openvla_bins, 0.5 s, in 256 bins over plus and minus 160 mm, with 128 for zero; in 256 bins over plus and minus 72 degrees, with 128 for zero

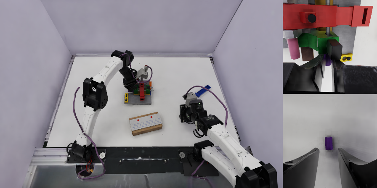R 255 126 851, -11 -14 98, 98 -15 9, 35. L -62 -31 920, 44 65 62, 2 68 -73, 14. Camera 853, 1 -51 -86

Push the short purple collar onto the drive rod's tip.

128 134 143 127 127 127 97 128 128 128 128 128 128 0
